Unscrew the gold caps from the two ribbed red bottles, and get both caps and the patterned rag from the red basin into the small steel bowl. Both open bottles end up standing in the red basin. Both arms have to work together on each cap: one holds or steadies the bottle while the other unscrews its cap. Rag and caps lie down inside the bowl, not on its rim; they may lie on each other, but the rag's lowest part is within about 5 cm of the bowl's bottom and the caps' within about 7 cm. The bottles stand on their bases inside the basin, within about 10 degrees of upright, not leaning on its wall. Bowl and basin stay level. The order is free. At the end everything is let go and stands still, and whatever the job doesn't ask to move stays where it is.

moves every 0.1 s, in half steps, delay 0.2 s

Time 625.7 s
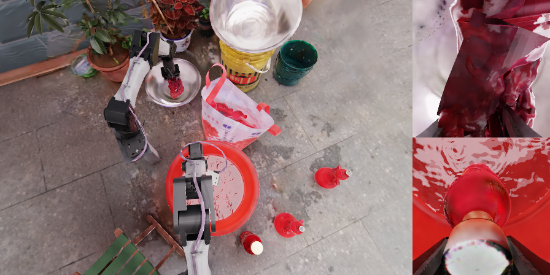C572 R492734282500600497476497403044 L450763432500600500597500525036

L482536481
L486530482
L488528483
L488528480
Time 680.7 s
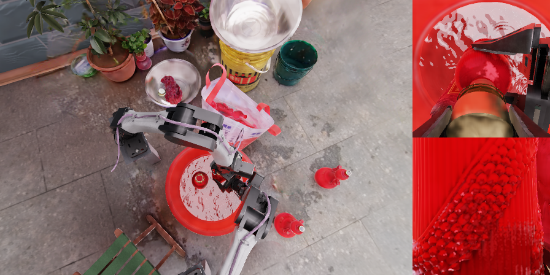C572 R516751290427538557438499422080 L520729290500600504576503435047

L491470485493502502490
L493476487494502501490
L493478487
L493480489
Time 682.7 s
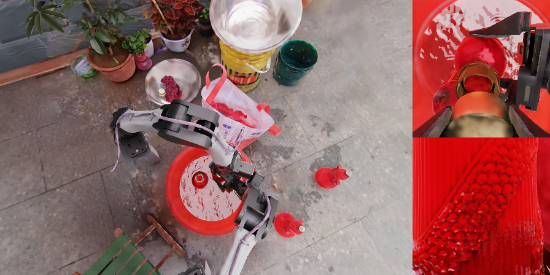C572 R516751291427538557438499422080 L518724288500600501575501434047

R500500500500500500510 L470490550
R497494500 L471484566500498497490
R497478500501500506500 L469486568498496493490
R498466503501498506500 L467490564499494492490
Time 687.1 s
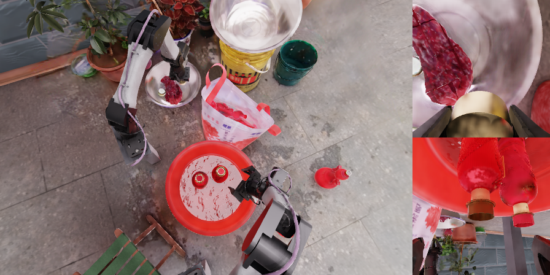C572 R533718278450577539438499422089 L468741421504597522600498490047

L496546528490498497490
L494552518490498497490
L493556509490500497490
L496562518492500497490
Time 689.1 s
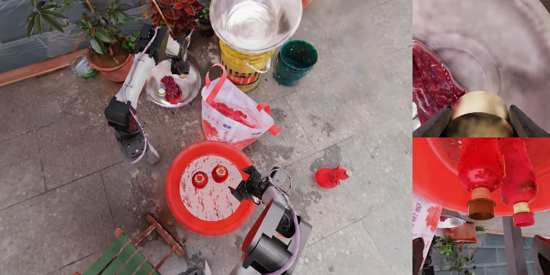C572 R533718278450577539438499422089 L466755438504598520600497495047

L501516496
L503502505
L506494512
L504492514
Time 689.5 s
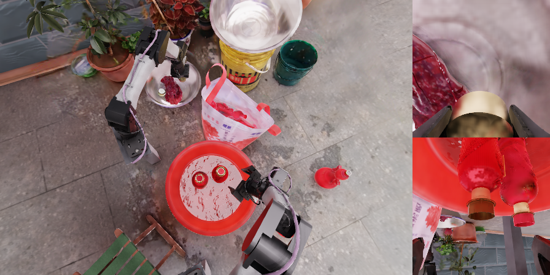C572 R533718278450577539438499422089 L465759435505598517600496494047

L501494508
L500496503
hold
hold
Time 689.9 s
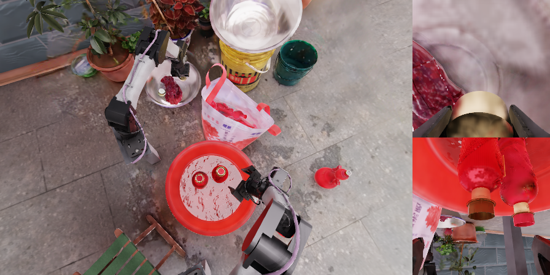C572 R533718278450577539438499422089 L466759436506598519600495494047

L499514502503498500490
L500532503506498499490
L502560504510498497490
L500586500510498497490
L496572492506498499490
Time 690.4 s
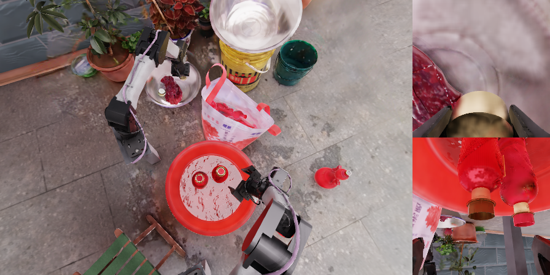C572 R533718278450577539438499422089 L466761439507597522600494494047

L498566493506498499490
L502550501508498499490
L505540517512498497490
L504540508510498497490
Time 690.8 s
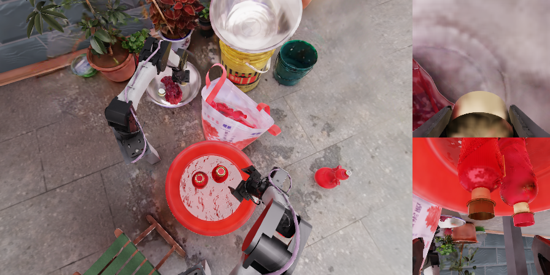C572 R533718278450577539438499422089 L466773437508597524600494493047

L500540500
L500538497
L499530494
L498524493
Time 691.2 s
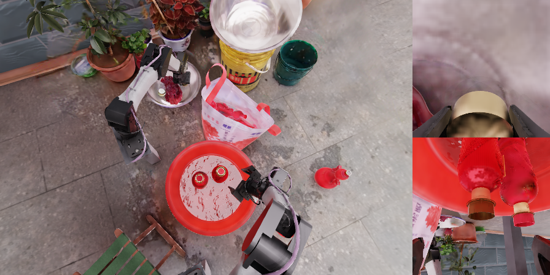C572 R533718278450577539438499422089 L466778439509595529599493493047

L497524490
L497526490
L497530485
L493530479493498502490
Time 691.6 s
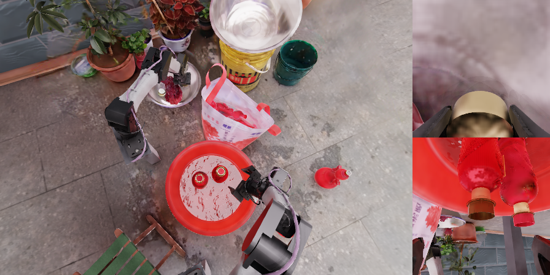C572 R533718278450577539438499422089 L467780440510595531599492493047

L493526477493498502490
L495520478493498502490
L495514481493498502490
L495512483493498502490
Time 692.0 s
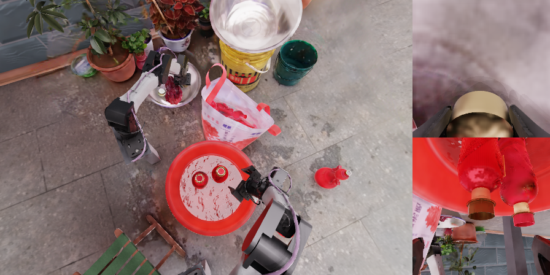C572 R533718278450577539438499422089 L467782440510595531599492493047

L495512483493498502490
L495514483493498502490
L495514483496498502490
L497510485
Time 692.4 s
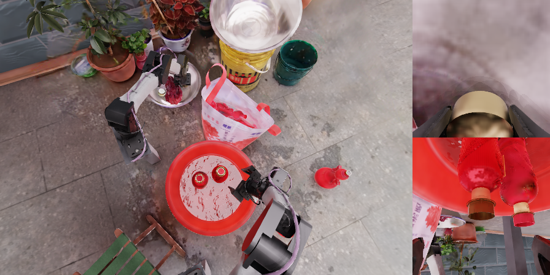C572 R533718278450577539438499422089 L467782440509595530599492493047

L497506490
L499504492
L499502494
L499502494
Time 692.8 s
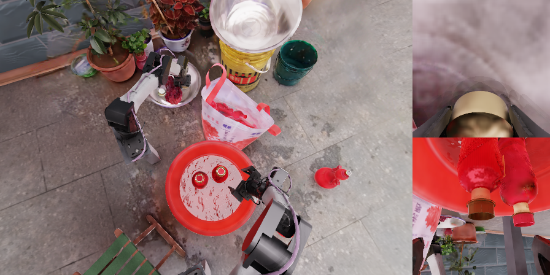C572 R533718278450577539438499422089 L466784438509595529599492494047

L498502496
L498502496
L498500496
L498500496
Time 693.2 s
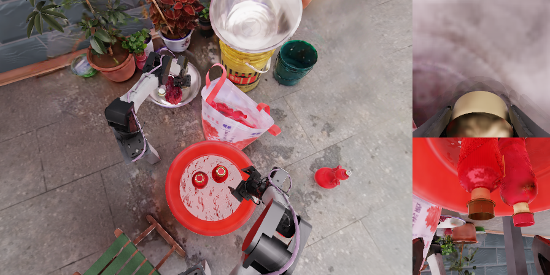C572 R533718278450577539438499422089 L466784438509595530600492494047

L498500496
L498502496
L498502496
L498500496
L498500496496500502514
L500500497497500500514
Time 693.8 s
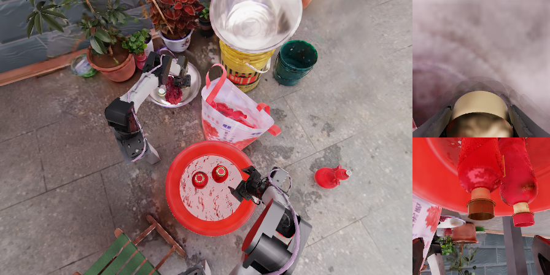C572 R533718278450577539438499422089 L466784438509595530600492494047

L500500497497500500513
hold
L502498504
L502498504
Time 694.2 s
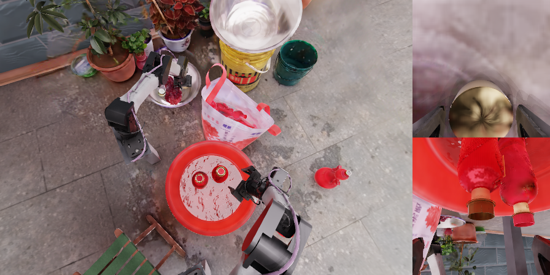C572 R533718278450577539438499422089 L466784438509595529600492494059

L502500504
hold
L502484504
L502470504
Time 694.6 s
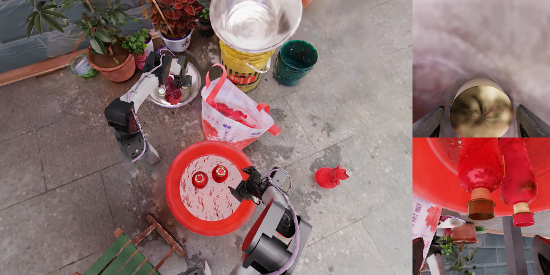C572 R533718278450577539438499422089 L466783437509596527600493494059

L502442504
L504416511
L507398523507500498500
L513384541512500497500
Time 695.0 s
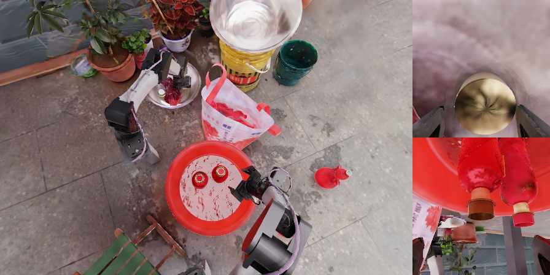C572 R533718278450577539438499422089 L465781432507597523600494495059

L518376555517500495500
L520372562521500493500
L520370565521500493500
L520372562521500493500
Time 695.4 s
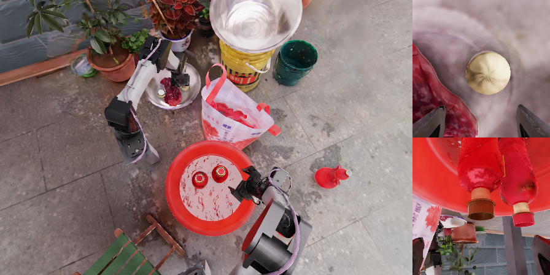C572 R533718278450577539438499422089 L464769430506598519600495495059

L518372558521500493500
L516374551518502494500
L514402547517502495500
L515428545517502495500
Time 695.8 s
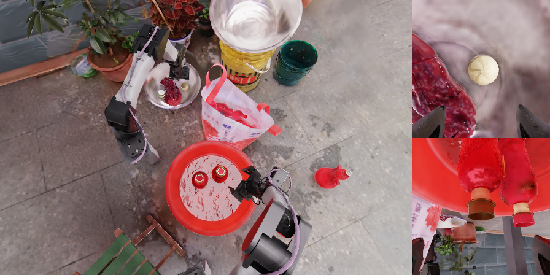C572 R533718278450577539438499422089 L465755432507597522600494495059

L511452537514502496500
L509464527510502497500
L509464530511502496500
L511462531512502497500
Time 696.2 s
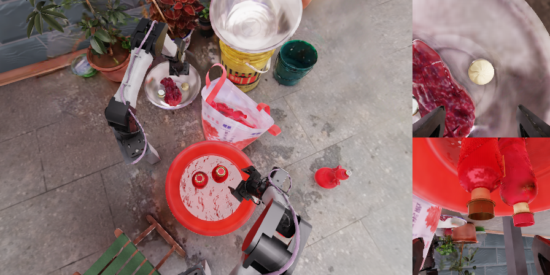C572 R533718278450577539438499422089 L465751434507597523600494495059

L512462533512500497500
L511466534512500497500
L509478527510500497500
L503492515
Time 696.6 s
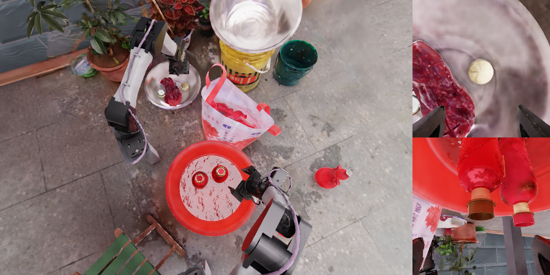C572 R533718278450577539438499422089 L466747436508596526600493495059

hold
hold
hold
hold
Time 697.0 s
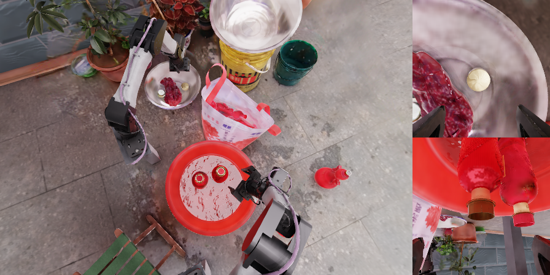C572 R533718278450577539438499422089 L466746438509596528600493495059

hold
L498504499
L498506496
L498508493
L498508493
L498506493
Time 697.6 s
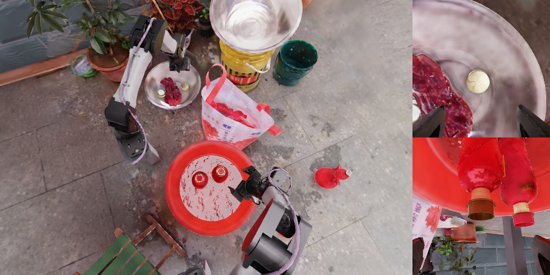C572 R533718278450577539438499422089 L467746439509595529600492495059

L497506495
L497506495
L497506495
L499506494
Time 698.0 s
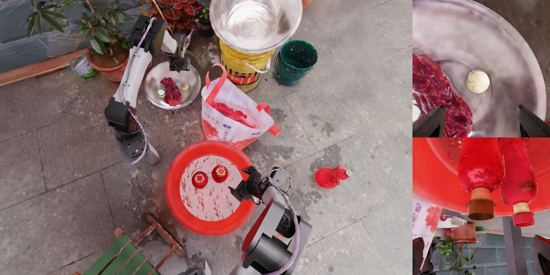C572 R533718278450577539438499422089 L467746439509595529600492495059

L499506494
L498506496
L497506495
L498506496
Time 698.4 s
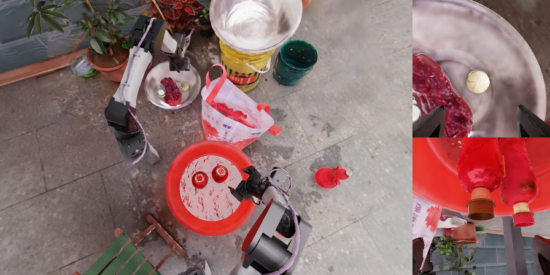C572 R533718278450577539438499422089 L467746439509595529600492495059

L499506494
L498506496
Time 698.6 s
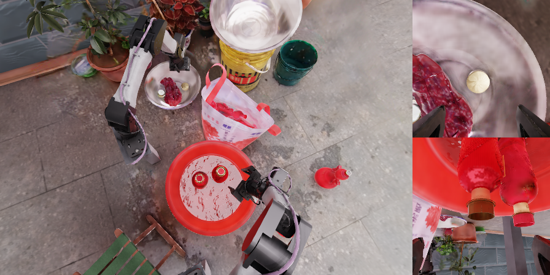C572 R533718278450577539438499422089 L467746439509595529600492495059

done
